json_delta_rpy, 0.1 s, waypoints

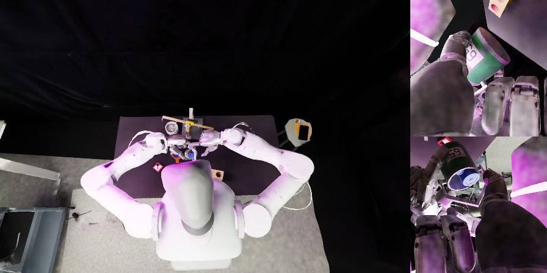R 347 4 286, -17 53 -83, -42 -80 -42, 77, tips -52 -56 196, -50 -149 200, -24 -81 96, -2 -80 90, 17 -88 80. L 340 54 217, -54 -55 -63, 75 -66 -6, 56, tips -48 66 189, -49 141 195, -24 86 93, -4 87 86, 15 92 76. Camera 41 -14 1267, 36 -2 -93, -3 -100 2

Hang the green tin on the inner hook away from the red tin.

{"right": {"position": {"x": 3.9, "y": -22.8, "z": 9.7}, "rotation": {"roll": 0.2, "pitch": 0.0, "yaw": 0.0}, "grip": 0.84, "thumb": {"thumb_x": 0.0, "thumb_y": -0.1, "thumb_z": 0.0}, "index": {"index_x": 0.0, "index_y": 0.1, "index_z": 0.0}, "middle": {"middle_x": 0.0, "middle_y": 0.0, "middle_z": 0.1}, "ring": {"ring_x": 0.0, "ring_y": -0.1, "ring_z": -0.1}, "little": {"little_x": 0.0, "little_y": -0.1, "little_z": -0.1}}, "left": {"position": {"x": 0.5, "y": 0.5, "z": 0.8}, "rotation": {"roll": 0.8, "pitch": 0.0, "yaw": -0.2}, "grip": 0.15, "thumb": {"thumb_x": -0.2, "thumb_y": -0.6, "thumb_z": 0.0}, "index": {"index_x": 0.2, "index_y": -0.6, "index_z": 0.0}, "ring": {"ring_x": 0.1, "ring_y": -0.1, "ring_z": 0.1}}}
